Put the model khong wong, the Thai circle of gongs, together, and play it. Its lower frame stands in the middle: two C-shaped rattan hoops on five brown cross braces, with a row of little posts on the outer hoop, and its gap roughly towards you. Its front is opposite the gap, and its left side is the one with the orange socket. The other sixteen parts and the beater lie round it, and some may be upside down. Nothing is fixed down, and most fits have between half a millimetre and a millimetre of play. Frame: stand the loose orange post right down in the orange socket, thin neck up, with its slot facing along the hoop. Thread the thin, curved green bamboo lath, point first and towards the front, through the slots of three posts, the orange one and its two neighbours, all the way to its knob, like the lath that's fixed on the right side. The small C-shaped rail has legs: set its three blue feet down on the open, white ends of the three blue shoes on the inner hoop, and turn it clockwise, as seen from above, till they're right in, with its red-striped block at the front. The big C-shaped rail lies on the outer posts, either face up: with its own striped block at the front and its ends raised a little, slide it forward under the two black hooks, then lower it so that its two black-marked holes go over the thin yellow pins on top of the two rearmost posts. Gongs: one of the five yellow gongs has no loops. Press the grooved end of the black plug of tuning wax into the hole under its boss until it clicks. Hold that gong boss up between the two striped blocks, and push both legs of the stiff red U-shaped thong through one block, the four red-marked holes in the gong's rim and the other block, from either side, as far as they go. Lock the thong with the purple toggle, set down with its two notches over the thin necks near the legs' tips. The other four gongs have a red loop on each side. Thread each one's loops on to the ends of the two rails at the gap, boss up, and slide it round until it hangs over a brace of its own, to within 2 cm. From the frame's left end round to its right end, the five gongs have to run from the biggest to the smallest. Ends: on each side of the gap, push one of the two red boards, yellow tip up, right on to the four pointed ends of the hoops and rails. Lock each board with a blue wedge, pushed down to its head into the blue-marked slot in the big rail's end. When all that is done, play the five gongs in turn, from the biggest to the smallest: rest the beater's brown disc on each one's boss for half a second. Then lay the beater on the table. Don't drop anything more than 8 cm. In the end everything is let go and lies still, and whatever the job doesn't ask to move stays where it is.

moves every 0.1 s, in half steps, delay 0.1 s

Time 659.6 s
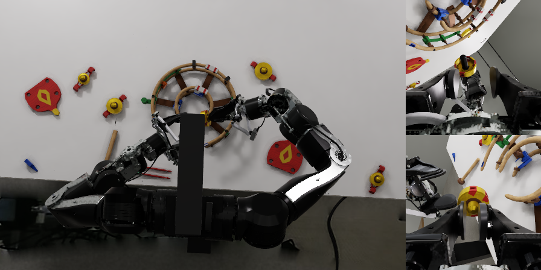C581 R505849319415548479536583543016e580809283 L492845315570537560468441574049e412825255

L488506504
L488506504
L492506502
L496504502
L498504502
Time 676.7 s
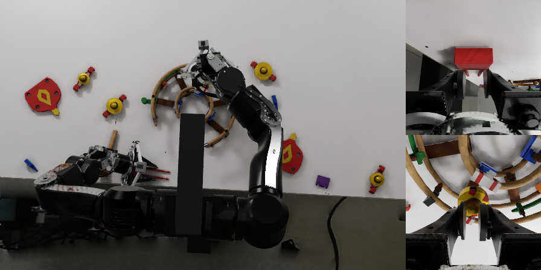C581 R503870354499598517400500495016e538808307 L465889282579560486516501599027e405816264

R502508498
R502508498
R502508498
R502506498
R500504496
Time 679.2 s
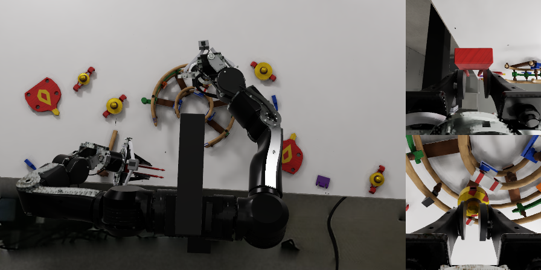C581 R503871354499598518400500494016e538808307 L461874282579560486516502599027e398805263

hold
hold
hold
L517496521502496494490e504508508
L561478577509484478490e519532525
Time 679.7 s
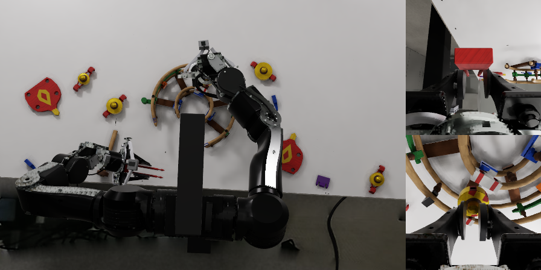C581 R503871354499598518400500494016e538808307 L462874283579559487516501599027e400806266

L612448645516470457490e540556550
L648414688522462443490e561568574
L652386696521464439490e572562587
L631382663518474445490e572546583
L589412606512484463490e553528560
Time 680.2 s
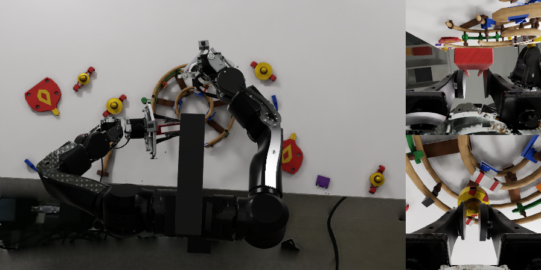C581 R503871354499598518400500494016e538808307 L491854321596522517485490598027e409816276

L542456548505494484490e527512529
L513488513
L500500506
hold
hold
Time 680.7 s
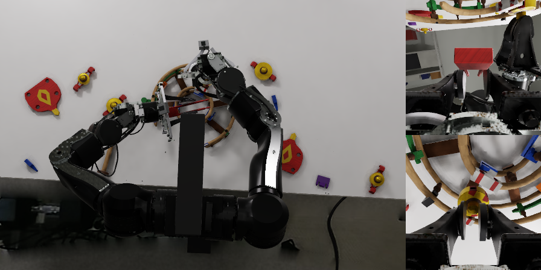C581 R503871354499598518400500494016e538808307 L496849327597514520481488598027e414819282

hold
L500520504e510510500
L498560502e526526501
L502572494e532532501
L508548490e522522499
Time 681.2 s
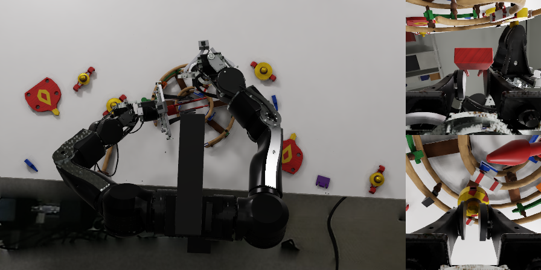C581 R503871354499598518400500494016e538808307 L494857329597515522480487597027e416820283

L510516490
L506502496
hold
hold
hold
hold
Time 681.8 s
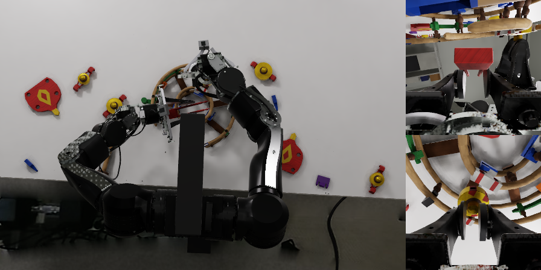C581 R503871354499598518400500494016e538808307 L496858328597514521480489597027e418822282

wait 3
L498488500
L498476502
L498466502
L494466506
L492464506
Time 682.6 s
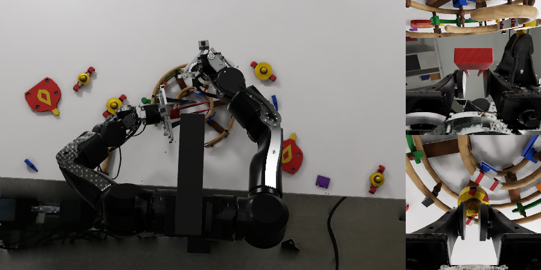C581 R503871354499598518400500494016e538808307 L496855327597514521481489598027e417821282

L494472506
L494484504
L496492502
L496494502
L498496502
